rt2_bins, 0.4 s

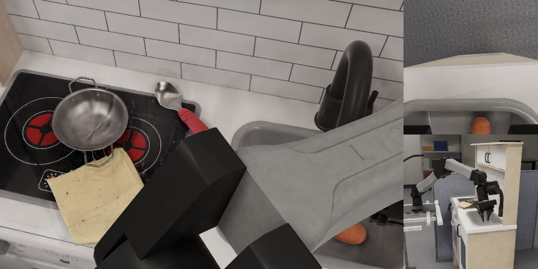R 385 -354 75, 13 -20 -97, -99 7 -15, 23. Camera 98 -205 632, 52 12 -85, 23 -97 0

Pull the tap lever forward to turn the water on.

0 145 133 152 161 86 106 255
